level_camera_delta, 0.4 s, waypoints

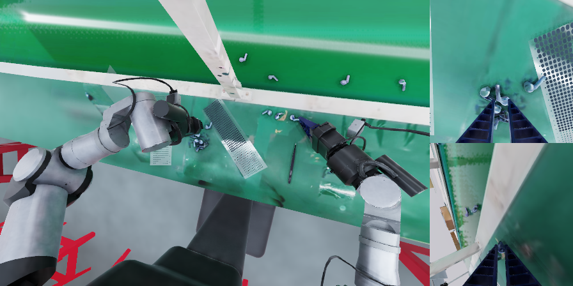R 127 666 57, -45 55 71, 20 83 -52, 11. L -237 648 23, 1 100 0, 98 -1 22, 19. Camera 686, -24 97 -3, 97 24 0

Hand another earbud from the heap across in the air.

R510485485500500500499 L500524500500500500499
